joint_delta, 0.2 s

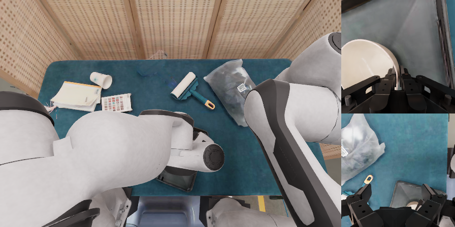R joints -1 -42 0 -154 1 113 44, 331 -247 315, 2 1 -100, -100 -1 -2, 85. L joints -23 5 -32 -157 34 150 -103, 216 -30 50, 12 23 -97, -45 -85 -26, 6. Camera 97 -3 865, 36 5 -93, 12 -99 -1

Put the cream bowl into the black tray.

L498497500498498501504540
